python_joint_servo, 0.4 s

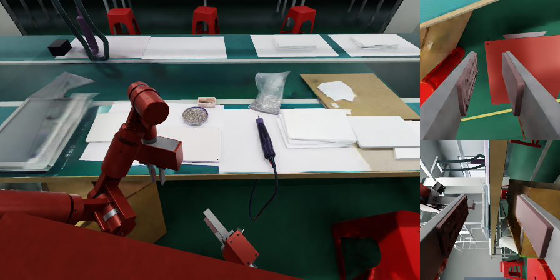R joints 77 -108 -104 -62 115 42 -57, 332 60 -5, 64 77 0, 0 0 -100, 46. L joints -118 -109 123 -106 -7 145 -39, 397 236 55, -11 2 -99, -8 -100 -1, 23. Torso joints 588. Base. Head 11 49. Camera 109 11 612, 65 13 -75, 20 -98 0
right.servo_j([1.342, -1.878, -1.811, -1.089, 2.001, 0.734, -0.993])
right.gripper.move(0.046)
left.servo_j([-2.065, -1.899, 2.144, -1.848, -0.130, 2.530, -0.674])
left.gripper.move(0.023)
torso.move(0.588)
base.move(0.000, 0.000, 0.000)
head.move(0.190, 0.850)

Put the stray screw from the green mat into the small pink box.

left.gripper.move(0.022)
base.move(0.019, 0.004, -0.016)
